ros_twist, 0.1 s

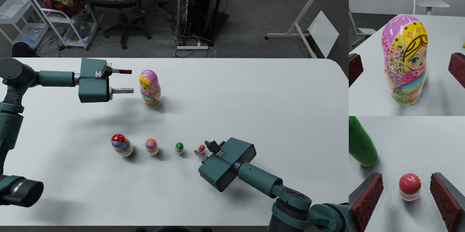R 520 -98 43, 56 49 -67, 66 -75 0, 42. L 724 154 149, 19 -95 -26, -98 -20 1, 77. Base. Head 0 62. Camera 352 0 589, 47 0 -88, 0 -100 0

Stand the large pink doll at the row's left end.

right_twist: {linear: {x: -0.027, y: -0.027, z: 0.046}, angular: {x: 0.00, y: 0.00, z: 0.00}}
right_gripper: {position: 0.041}
left_twist: {linear: {x: 0.000, y: 0.000, z: 0.000}, angular: {x: 0.00, y: 0.00, z: 0.00}}
left_gripper: {position: 0.075}
cmd_vel: {linear: {x: 0.000, y: 0.000}, angular: {z: 0.00}}
head: {pan: 0.00, tilt: 0.00}
